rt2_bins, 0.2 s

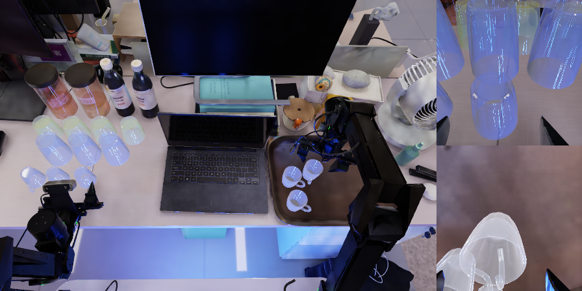R 382 -345 85, -3 1 -100, -41 -91 1, 73. L 322 347 61, 95 6 -31, 7 -100 3, 67. Camera -4 -29 847, 51 -3 -86, -1 -100 2

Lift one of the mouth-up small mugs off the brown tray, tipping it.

0 128 128 115 128 128 128 42 126 117 130 114 130 121 53
